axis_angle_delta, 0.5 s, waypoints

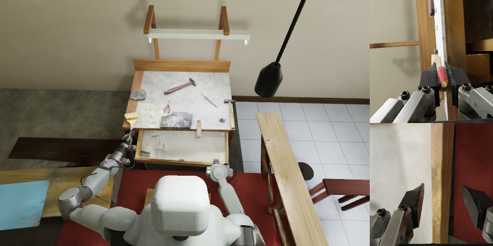R 461 -188 -75, 50 -2 -87, -87 3 -50, 47. L 668 354 6, 95 -31 2, 1 0 -100, 9. Camera -132 -18 1259, 57 2 -82, 3 -100 0

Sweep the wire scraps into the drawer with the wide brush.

right rotation: 0.63 -0.76 0.18 0.1; gripper: 4.8
left position: 3.3 -3.0 6.9; rotation: -0.09 0.98 -0.17 16.0; gripper: 0.0
